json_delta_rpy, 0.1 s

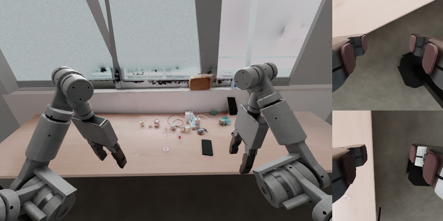R 576 -353 194, 0 -3 -100, -100 -3 0, 101. L 568 251 209, 16 -9 -98, -43 -90 2, 102. Base. Head 0 32. Camera 54 -1 812, 85 0 -53, 0 -100 0

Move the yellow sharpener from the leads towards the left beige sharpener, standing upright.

{"right": {"position": {"x": 0.5, "y": 0.6, "z": 2.7}, "rotation": {"roll": 0.2, "pitch": 0.0, "yaw": -0.2}}, "left": {"position": {"x": 0.4, "y": -1.3, "z": 2.5}}}
